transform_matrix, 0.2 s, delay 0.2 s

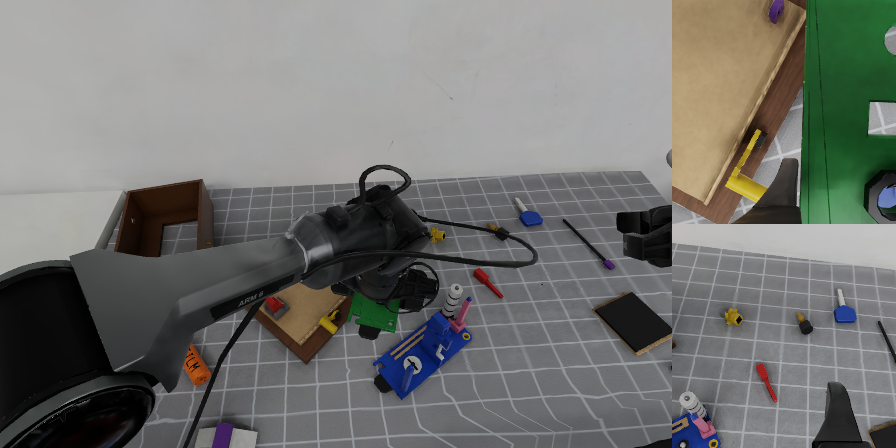R 268 -278 298, 77 3 -64, 10 -99 7, 37. L 291 -8 121, 24 -4 -97, -26 -97 -2, 67. Camera 11 38 597, 66 2 -75, 0 -100 -3
right matrix: 0.629 0.097 0.771 0.268 0.115 -0.993 0.030 -0.278 0.769 0.070 -0.636 0.298; gripper: 0.037
left matrix: 0.937 -0.257 0.235 0.291 -0.255 -0.966 -0.039 -0.008 0.237 -0.024 -0.971 0.121; gripper: 0.067

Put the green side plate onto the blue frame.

right matrix: 0.629 0.097 0.771 0.268 0.115 -0.993 0.031 -0.278 0.769 0.069 -0.636 0.298; gripper: 0.036
left matrix: 0.796 -0.566 0.215 0.263 -0.548 -0.825 -0.142 -0.036 0.258 -0.005 -0.966 0.145; gripper: 0.026
